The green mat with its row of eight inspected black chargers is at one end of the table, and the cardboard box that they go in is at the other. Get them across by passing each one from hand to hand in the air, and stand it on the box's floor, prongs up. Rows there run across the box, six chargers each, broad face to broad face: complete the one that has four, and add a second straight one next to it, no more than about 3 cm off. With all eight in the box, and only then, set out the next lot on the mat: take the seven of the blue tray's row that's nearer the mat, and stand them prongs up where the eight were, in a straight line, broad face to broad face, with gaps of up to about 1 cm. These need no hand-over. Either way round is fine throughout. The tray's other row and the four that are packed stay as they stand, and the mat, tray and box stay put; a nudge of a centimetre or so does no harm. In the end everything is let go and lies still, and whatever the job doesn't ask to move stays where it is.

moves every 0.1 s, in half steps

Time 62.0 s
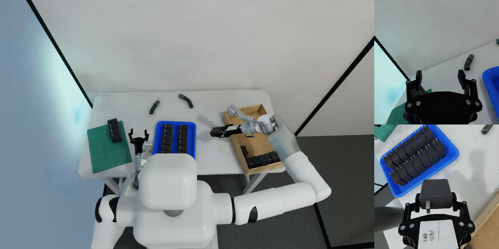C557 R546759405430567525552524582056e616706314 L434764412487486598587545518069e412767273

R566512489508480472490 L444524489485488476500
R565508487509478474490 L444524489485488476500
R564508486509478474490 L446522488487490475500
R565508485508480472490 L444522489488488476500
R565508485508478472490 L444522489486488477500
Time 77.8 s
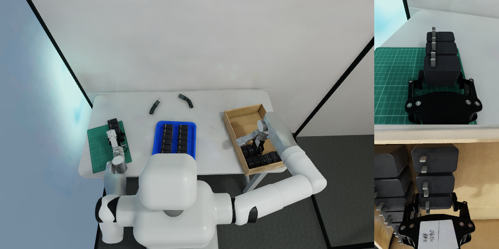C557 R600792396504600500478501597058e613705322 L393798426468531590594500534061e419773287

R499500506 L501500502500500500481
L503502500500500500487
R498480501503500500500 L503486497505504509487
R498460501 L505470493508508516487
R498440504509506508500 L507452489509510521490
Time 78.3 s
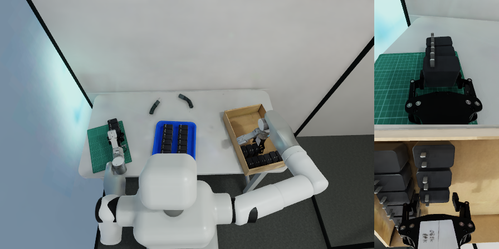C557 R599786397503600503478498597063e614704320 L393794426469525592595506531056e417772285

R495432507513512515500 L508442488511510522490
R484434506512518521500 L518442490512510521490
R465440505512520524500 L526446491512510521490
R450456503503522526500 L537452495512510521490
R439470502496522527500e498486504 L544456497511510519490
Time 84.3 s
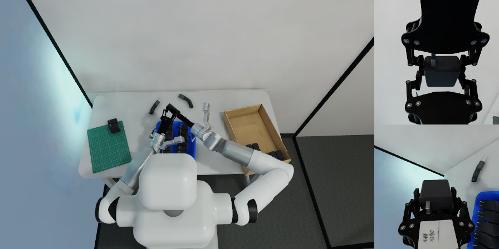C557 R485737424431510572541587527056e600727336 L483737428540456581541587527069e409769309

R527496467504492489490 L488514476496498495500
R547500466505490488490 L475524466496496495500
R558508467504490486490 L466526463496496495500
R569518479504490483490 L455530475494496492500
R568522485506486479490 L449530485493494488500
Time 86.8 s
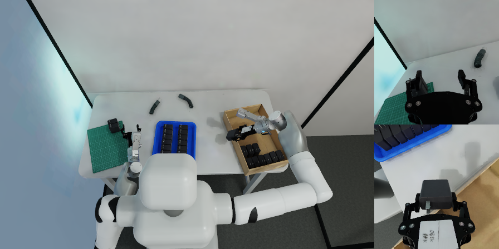C557 R567763403442579518541509591056e616705313 L421768422479498598592532521069e416770280

R572508489508480475490 L442524499486488477500
R573508491508480475490 L443524501486490477500
R572508492508480472490 L443524501486490477500
R572508492508482472490 L442524499486488477500
R570508494508480475490 L445520499490490482500
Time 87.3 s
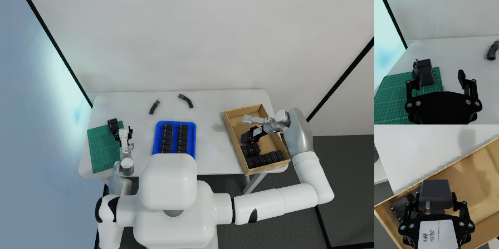C557 R585766400460590514522495597056e616704312 L408775422472515595595515526069e418771280

R573510494508480475490 L446520501493492485500
R568510498508482475490 L457520499493492488500
R560508497506484479490 L470514499495494491500
R543506498506488485490 L483508501496496493500
R537506500506488482490 L482510500495496494500
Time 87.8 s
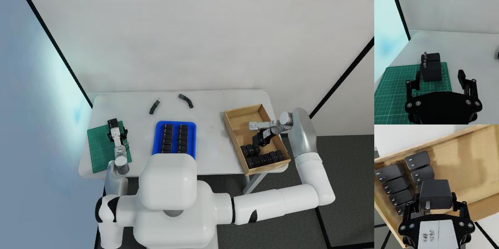C557 R600769399476596514505487599056e617703311 L400779422469522592595508530069e419772281

R533504501507484481490 L483510498496496493500
R523502502506486485490 L486508499498498494500
R520502502506488485490 L486510499495498494500
R517502502506486482490 L483510498495496494500
R514500501504486483490 L484506500498496494500
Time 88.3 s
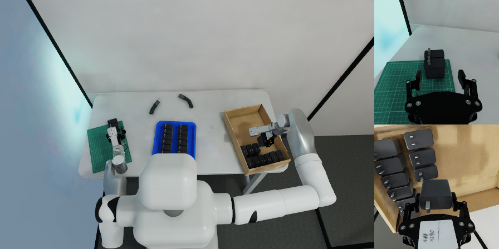C557 R606770399488598516491483598056e617703310 L398780422469527591595504531070e420772282

R513500503506488485490 L486508499496496495500
R514500501506488485490 L487510497495496494500
R514502498506486485490 L487510497496496493500
R510500502505490491490 L489506499
L492504499
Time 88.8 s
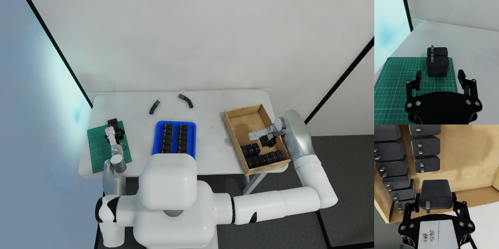C557 R609771399499598519478481596056e617703308 L396782422468530590594500534070e421772283

L496504498
L496502498
L496502498
hold
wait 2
R502518499492500496490 L498522507
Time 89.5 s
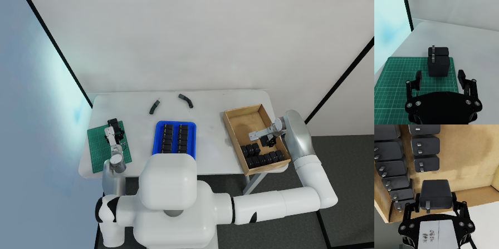C557 R609771399500598519478482596056e617703309 L395783422468530590594500534070e421772284

R504538499482500494490 L494542515
R499558498479500494490 L493554526
R496570498481500495490 L491554536
R496572495482500497490 L488542541
R496568495485500497490 L488530544
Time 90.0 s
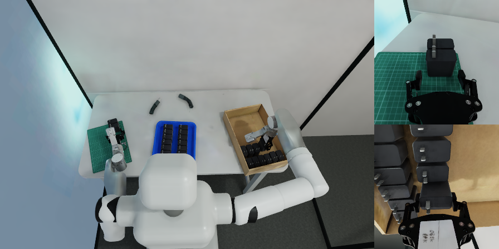C557 R609784399504600505477496597056e614705318 L392794428468531589594499534070e420773289

R496552495490500498490 L489518540
R497536497e494494515 L491516536
R499520498498502501514e498488510 L495508522500502500473
R501504502500502500507 L499500508498502501473
R501498504 L501498502498500501481
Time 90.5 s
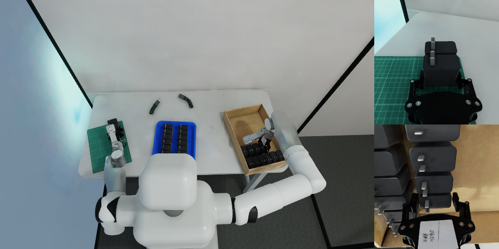C557 R609791399504600501478500598063e613705322 L390798434468531589594500534056e419773295

L501498502500500500487
R498482501502500499500 L502484499505504509487
R497460503503500500500 L503468495510508518487
R498440504509506508500 L506454492512510521490
R498430507513510515500 L508446491511508519490
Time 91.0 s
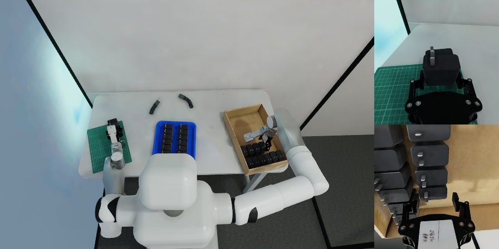C557 R608785400502600504479497598063e614704320 L390793433469524592595507530056e417773293

R483434504511516519500 L515442490511508519490
R465440505511520522500 L524442491512510521490
R447458502503522526500e504484486 L535452492511510519490
R438472500496522527500e498486501 L542458494511508519490
R435484500494522524500 L550464495513508518490
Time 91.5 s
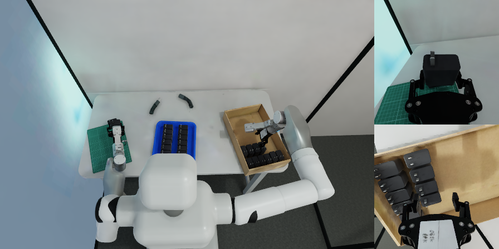C557 R596772400480597510502490599063e616701315 L397779431473508596594523524056e413771288

R430490501492520525500 L553468495511510517490
R429492499492520525500 L554472496508510516490
R429494502492522525500 L556470498510508518490
R428494501492522528500 L558474498511508517490
R428496501492522528500 L558476498510508515490
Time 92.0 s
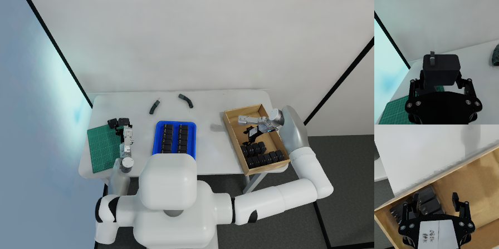C557 R577769401458590510524500597063e615701316 L411772430480496598591536520056e413771287

R430496501492522525506 L557478499510508515490
R432494502492520525506 L560476500511508517490
R430494504491520526505 L557478499511508517490
R430494504491522526500 L557478499511508517490
R429494505492522525500 L557478499510508518490
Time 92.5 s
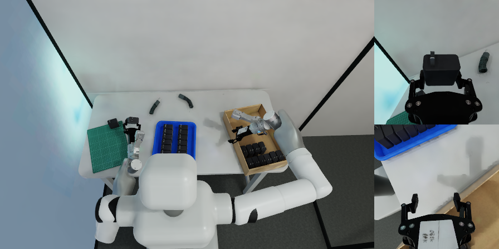C557 R559766403440579516542514590068e615703316 L425767430488485598586548518056e413771288

R430494504492520525500 L557478499508508516490
R431492505491520526500 L557476499510508515490
R431492505491522526500 L557476499511508517490
R430494506491522526500 L557476499511510517490
R430494504491520526500 L557476499511510517490
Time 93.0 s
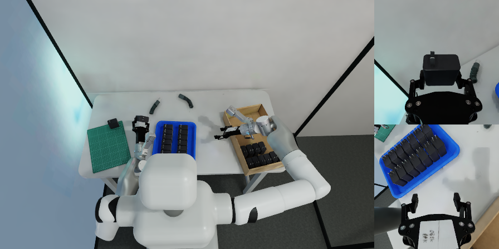C557 R543763406428565524553530579068e615705316 L437762430497476597579558517056e413771290

R430494504493520526500 L554474499511508517490
R429490505493520526500 L556472498510508515490
R430490504491520526500 L554472499508508516490
R429486505492520525500 L554470499510508518490
R430486504493520526500 L553468498511508517490
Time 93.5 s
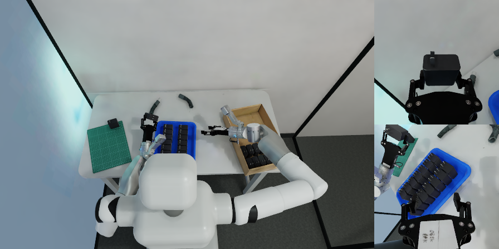C557 R524758410420546538559550563068e615708317 L452756429509468594569570517056e412771295

R429482502492520528500 L554468496511508517490
R430482504491522526500 L553468498511508517490
R429476502493520526500 L553468498511508517490
R430472501493520526500 L551468499511508517490
R434470503492520528500 L551468499510508518490
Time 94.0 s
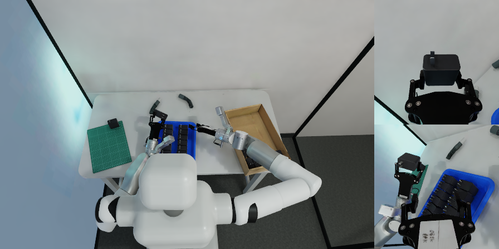C557 R508751413421529553557568547068e613712321 L465748429521462590559578520056e412771300

R436462501492520528500 L551468499510508518490
R443462501492518525500 L548466499510508515490
R462474495497510515500e491526511 L531474497506506508490
R467468499496512517500e489526509 L539468496509506511490
R464452504492520525500 L554460496511508519490
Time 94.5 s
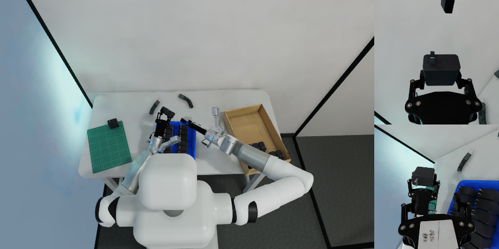C557 R498741415426517565549580534068e610718325 L476742429531459586549584522056e411770305

R462452498495520528500 L551460496514510523490
R471464496493520526500 L539464496515510521490
R483486496494512515500 L522482498509506514490
R489496493 L510492499
L504498499
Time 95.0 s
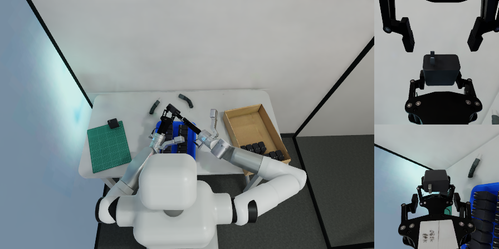C557 R494735414432510573541587527068e607722328 L482737428540457581540588526056e409769310

hold
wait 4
R489500512
R479502525500498500500
R472500539
R469500544
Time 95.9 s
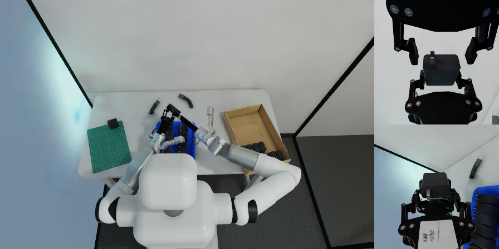C557 R489736420432510572541587526068e604724333 L483737428540457581540588526056e409769310

R473500536500498500500
R481500527
R493498516500500500473e488516507
R497496505500500500473e494516499
R500502503498500501482
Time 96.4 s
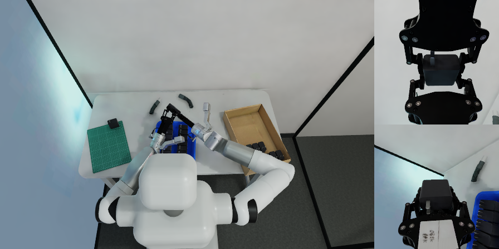C557 R486736424431510572541587527056e600727337 L482737428540457581540588526056e409769310

R498502501498500501486
R500500500500500500486 L500500500500502500514
R500500500500500500486 L502500499500502500514
L500502500500500500512
hold
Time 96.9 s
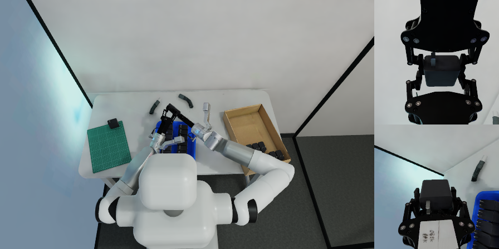C557 R486736424431510572540588527056e600727336 L483736428541457580540588526069e409769309

R514498486502496496490 L494508490497498497500
R527498470502490490490 L488514479498498494500
R547502466505490488490 L479520468498498494500
R558502470505492488490 L473526465496498495500
R565516477504490483490 L464528473495496494500
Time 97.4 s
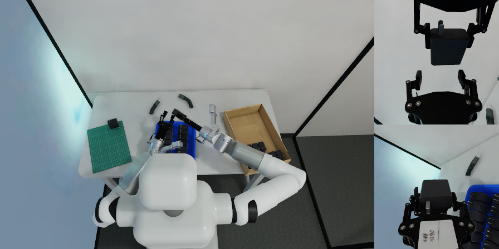C557 R495738417426515566546583532056e608721328 L478740422537457582544586525069e407769303

R567522486506486482490 L455528483494496492500
R570524494508484478490 L451526494491494486500
R572526499508484475490 L448526500489492481500
R571526501508484475490e516482466 L450524503488492479500
R572528502508484475490e513486471 L450522503488490479500
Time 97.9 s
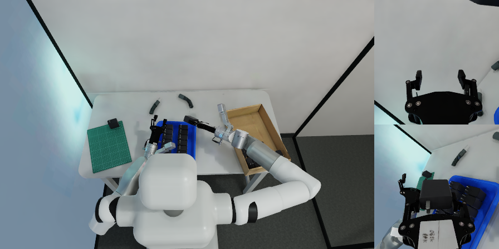C557 R510745414420527554555570546056e613714318 L466747421526460588555581521069e406769296

R571528501506484476490 L450520505489490478500
R571528501506484476490 L450522505489490478500
R571522501508482475490 L448524507488490479500
R572524502508482475490 L448524507488492479500
R572520502508484478490 L450522505489492481500
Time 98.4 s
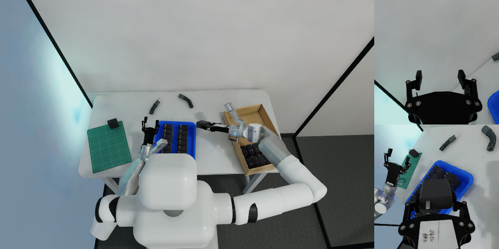C557 R527752412419541542559554560056e615711315 L453752423511466593569571518069e408770291

R571522498506484476490 L450522505489490481500
R573520497508484475490 L450522505488490479500
R573516497508484475490 L448522507488490479500
R573514494506484476490 L448522507488490479500
R571514495508482478490 L450522505488492479500
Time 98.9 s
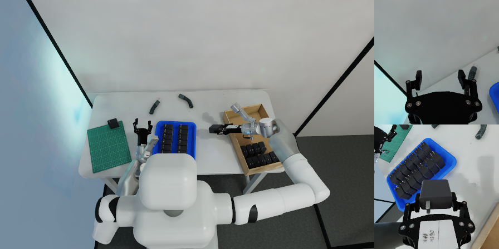C557 R542758410423555532558539572056e616709314 L442758424498475597579560517069e411770287

R573512494506482476490 L450520505488492479500
R572510492506484476490 L448522507489490481500
R570508491508484478490 L448520507489490481500
R572508489509484477490 L448522507488490479500
R573506491508482475490 L450520505489490478500
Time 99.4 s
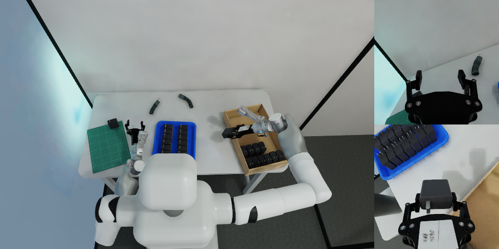C557 R562762406433571522549520585056e616707313 L428764426486488598588544518069e413771285

R573504491506482476490 L450522505491490479500
R570506494508484478490 L447522505489490481500
R569506492508482478490 L447522505488490479500
R572506492506482476490 L449520504488490479500
R573506494508484475490 L450520505489490481500
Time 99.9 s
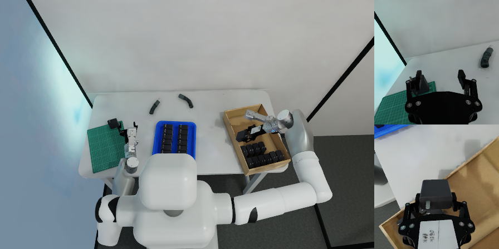C557 R580765403447583516536505593056e616705313 L415770428477503597593528522069e416772285

R570506494508482478490 L448518507491490479500
R571508495508482478490 L448518507491490479500
R574508498506484476490 L447520505489490481500
R570508496506482476490 L449522504488492479500
R570506499508482475490 L451520504492492484500
